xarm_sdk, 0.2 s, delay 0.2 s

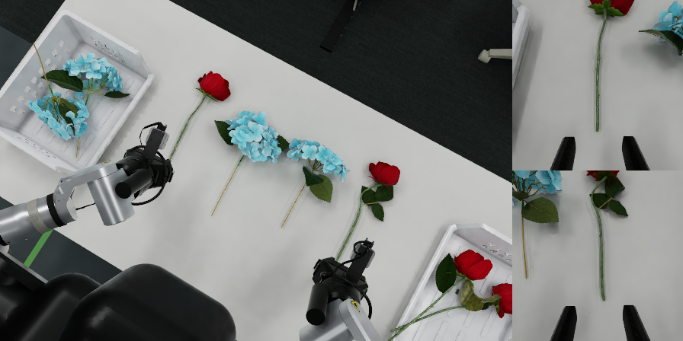R 320 -252 140, 50 3 -87, 5 -100 -1, 45. L 321 271 115, 50 7 -86, 12 -99 -1, 45. Camera 231 -73 1244, 17 10 -98, 51 -86 0
right.set_servo_cartesian([320.0, -252.3, 140.4, -179.5, -30.0, 2.5])
right.set_gripper_position(423)
left.set_servo_cartesian([320.8, 270.7, 114.7, -179.5, -30.2, 6.9])
left.set_gripper_position(421)

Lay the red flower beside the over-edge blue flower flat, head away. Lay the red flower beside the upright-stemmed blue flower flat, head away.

right.set_servo_cartesian([319.4, -255.5, 167.3, -180.1, -30.2, 3.0])
right.set_gripper_position(425)
left.set_servo_cartesian([315.7, 270.7, 151.2, -179.7, -30.3, 6.9])
left.set_gripper_position(424)
